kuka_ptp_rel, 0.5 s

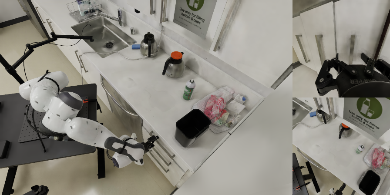R joints -70 63 32 -100 78 143 -66, 601 -303 -125, 81 40 -43, 38 19 90, 88. Camera 435 -736 980, 13 59 -79, 98 -21 0

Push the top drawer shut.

PTP_REL {A1 -9.00, A2 -8.19, A3 -1.58, A4 -7.91, A5 -5.48, A6 -6.47, A7 1.86}
